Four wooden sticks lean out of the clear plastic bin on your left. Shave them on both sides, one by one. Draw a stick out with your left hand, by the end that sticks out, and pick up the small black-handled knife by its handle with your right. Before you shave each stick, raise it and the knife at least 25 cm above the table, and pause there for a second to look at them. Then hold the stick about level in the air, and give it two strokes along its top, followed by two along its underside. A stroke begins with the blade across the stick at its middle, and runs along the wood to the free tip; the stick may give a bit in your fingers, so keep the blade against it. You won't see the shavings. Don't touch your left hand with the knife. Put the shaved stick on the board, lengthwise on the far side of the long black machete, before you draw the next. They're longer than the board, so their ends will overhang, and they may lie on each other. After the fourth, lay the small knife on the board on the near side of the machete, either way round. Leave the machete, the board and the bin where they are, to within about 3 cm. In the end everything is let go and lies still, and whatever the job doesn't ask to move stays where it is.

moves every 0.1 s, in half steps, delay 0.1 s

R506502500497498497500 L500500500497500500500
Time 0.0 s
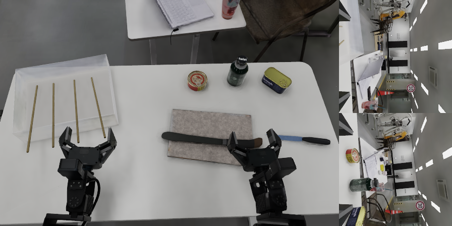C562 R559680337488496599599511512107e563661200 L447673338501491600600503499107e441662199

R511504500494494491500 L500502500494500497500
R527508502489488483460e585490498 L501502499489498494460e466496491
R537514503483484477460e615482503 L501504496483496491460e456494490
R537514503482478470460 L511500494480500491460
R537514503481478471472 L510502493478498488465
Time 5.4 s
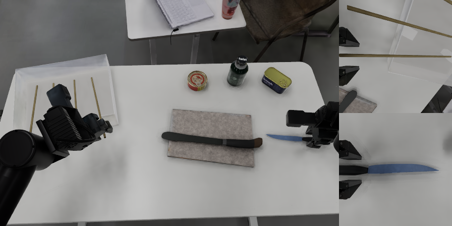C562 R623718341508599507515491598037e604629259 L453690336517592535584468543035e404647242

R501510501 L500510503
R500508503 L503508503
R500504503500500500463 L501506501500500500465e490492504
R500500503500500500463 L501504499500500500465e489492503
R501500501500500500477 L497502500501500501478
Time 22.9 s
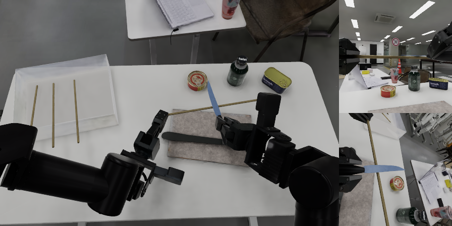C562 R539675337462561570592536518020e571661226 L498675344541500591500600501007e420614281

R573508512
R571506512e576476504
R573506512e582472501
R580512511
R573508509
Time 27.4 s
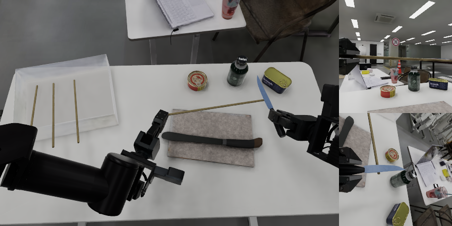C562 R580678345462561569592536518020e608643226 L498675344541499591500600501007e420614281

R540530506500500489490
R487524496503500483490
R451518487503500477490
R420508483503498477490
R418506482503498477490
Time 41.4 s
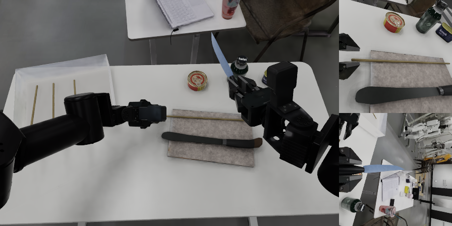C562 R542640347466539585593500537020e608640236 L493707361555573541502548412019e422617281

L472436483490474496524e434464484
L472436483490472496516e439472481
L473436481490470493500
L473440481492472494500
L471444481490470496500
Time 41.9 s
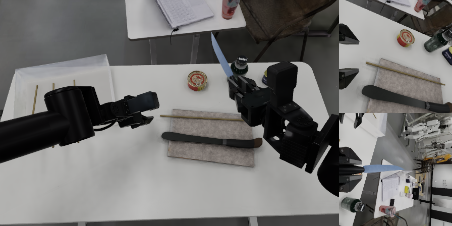C562 R542640347466539585593500537020e608640236 L485692356545575547527539412043e407608277

L468460481489468494500
L466474480489468494500
L462488478487466496500
L464492477487466496500
L464494477489466494500
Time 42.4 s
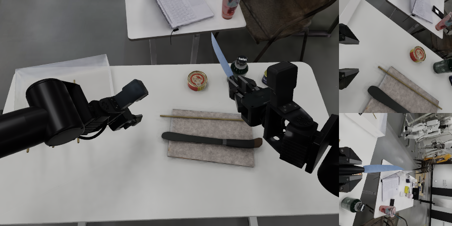C562 R542640347466539585593500537020e608640236 L475685351533579552555528422043e399604273

L464494477489466494500
L462496476486464494500
L462496478486464494500
L461496477487466496500e483518480
L461496477487466496500e485518479
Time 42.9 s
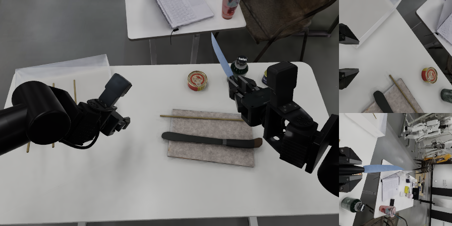C562 R542640347466539585593500537020e608640236 L464683346519584551579517442043e395606269

L462496476486464494500
L461496477487464496500
L461496480489464494500
L461498477489466494500
L461498477487464496500
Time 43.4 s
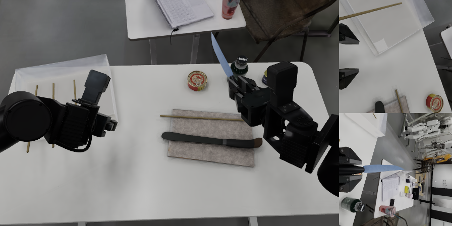C562 R542640347466539585593500537020e608640236 L454681340506589545595509470043e390608264

L462496476486464494500
L462496476486466494500
L459496478487464496500
L462496478489466497500
L468498478490470496500
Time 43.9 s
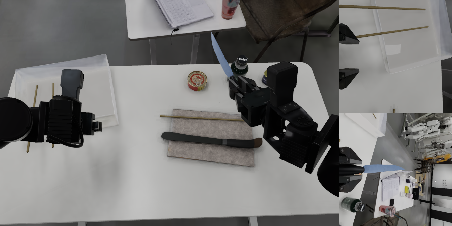C562 R542640347466539585593500537020e608640236 L443679334497594535600503502043e386608259

L478500486493478496500
L482500487493484499500
L485498487493486499500
L485500490494486497500
L486500491496488499500
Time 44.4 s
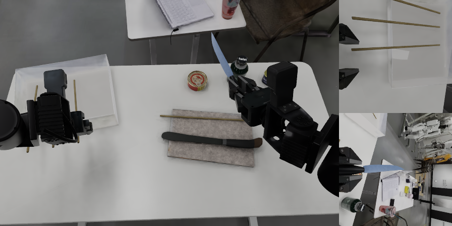C562 R542640347466539585593500537020e608640236 L438678331493596528598501520043e384608256

L489500491496488499500
L490500490496488499500
L487500490496488499500
L493502493497494497500
L497502497
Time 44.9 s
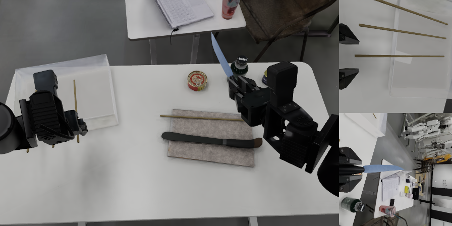C562 R542640347466539585593500537020e608640236 L434678329492597524595501530043e383607254

hold
hold
hold
L500514500
L499526504
L499546507499500501490
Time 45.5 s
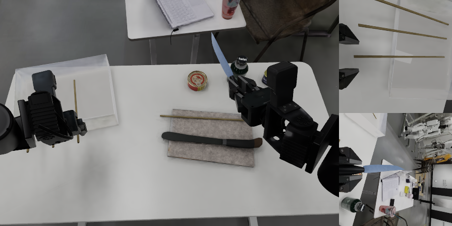C562 R542640347466539585593500537020e608640236 L434679330492597524595500531043e383608254

L498560510499500501490
L499556507497500500493
L497546506
L499528504
L501518499
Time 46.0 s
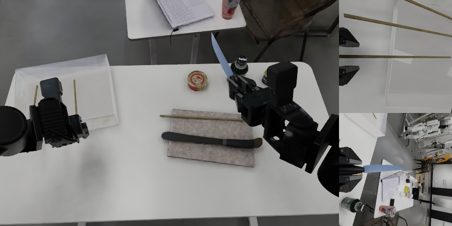C562 R542640347466539585593500537020e608640236 L433691332492597524595500531034e386611256

L501508499500500500466
L501504499500500500466
L501502499500500500479
L501502499500500500495
L501502499500500500495
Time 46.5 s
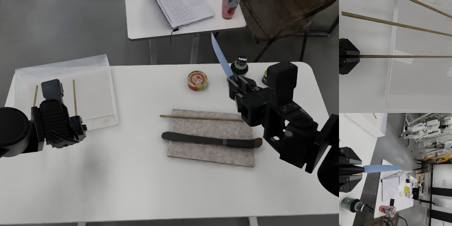C562 R542640347466539585593500537020e608640236 L433692332492597523595500531006e386612256

L501502499500500500495
L503492494504500501495
L503482492510500504495
L504464484521500507495
L509448477528502509495
L517448478524510513495
L523454486518516516495
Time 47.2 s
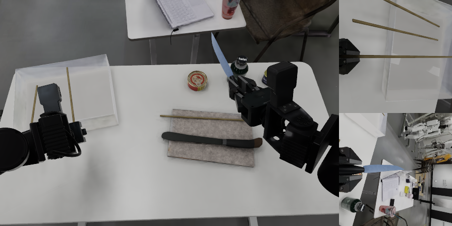C562 R542640347466539585593500537020e608640236 L434684329486591539595502530006e382611251

L530464496510522519495
L532470505503526523495
L537470512501530524495
L535468513503530525495
L532468513504528527495
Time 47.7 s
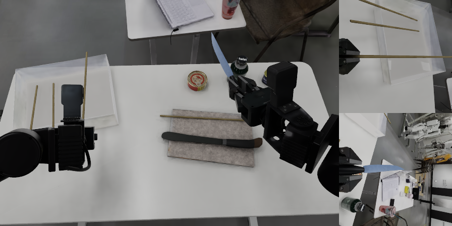C562 R542640347466539585593500537020e608640236 L442676328478585548598520508006e385609256

L535470513505530526495
L535472513507530524495e526476541
L534474515507528524495e526470541
L534472515508530526495
L535472513508530526495
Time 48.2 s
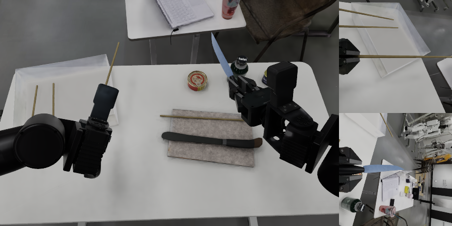C562 R542640347466539585593500537020e608640236 L451670331474577558589542484006e391606265

L534474512510528524495
L535474513512528524495
L535476510512528524495e529466533
L537476509514530523495e529460533
L535474513515530524495
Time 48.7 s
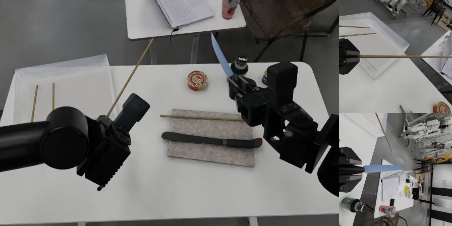C562 R542640347466539585593500537020e608640236 L459664333475565572571563468006e399601273

L535476510514530523495
L537478509515528521495
L537478509517528520495
L539480509520530520495e527474519
L538482508520530520495e527472519
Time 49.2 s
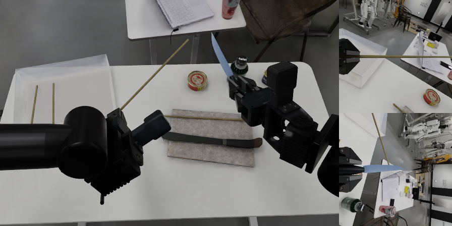C562 R542640347466539585593500537020e608640236 L469659336484549586547580463006e405597279

L535482507520530520495
L535482507518528519495
L538484508521528516495
L537484509522528514495
L518494502511516509495
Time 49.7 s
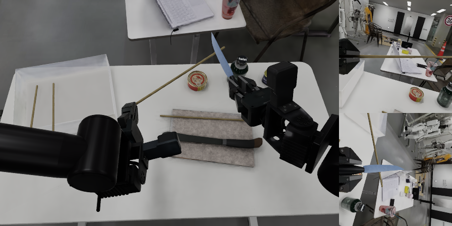C562 R542640347466539585593500537020e608640236 L478654338502530595524592470006e410593282

L516494502510512507495
L521490504514516509495
L520492503511516509495
L514494503508512506495e497512497
L513492504510510504495e496516496
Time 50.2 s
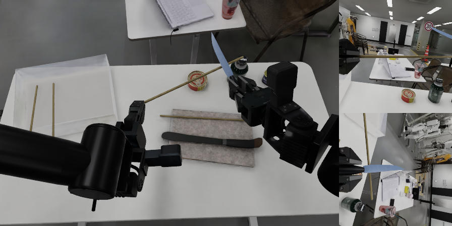C562 R542640347466539585593500537020e608640236 L483653339514521597513597477006e412592283

L513498502507508504495
L513496502508510506495
L513494502507510504495
L507496501506506503495e494510497
L504496501e493516496
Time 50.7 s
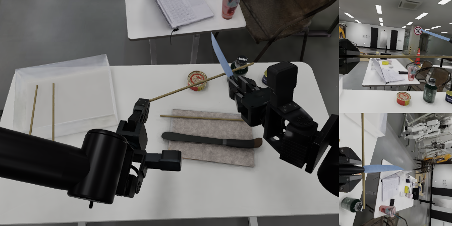C562 R542640347466539585593500537020e608640236 L486652340521514597507598484006e412593283

hold
hold
hold
hold
L501498501500500500508
hold
